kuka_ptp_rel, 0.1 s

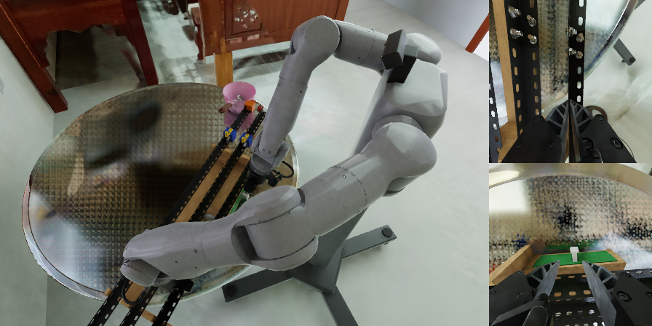R joints 17 -111 -50 -87 22 11 36, 337 126 92, 24 4 -97, 7 100 6, 36. L joints -11 -31 61 -55 -32 -18 -55, 389 527 103, -1 -6 -100, -100 -2 1, 2. Camera 120 640 940, 26 -56 -78, -91 -42 0

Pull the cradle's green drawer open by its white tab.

R: PTP_REL {A1 -0.15, A2 -0.76, A3 -0.12, A4 0.35, A5 -0.31, A6 0.12, A7 0.28}
R: GRIP(36.6)
L: GRIP(0.0)
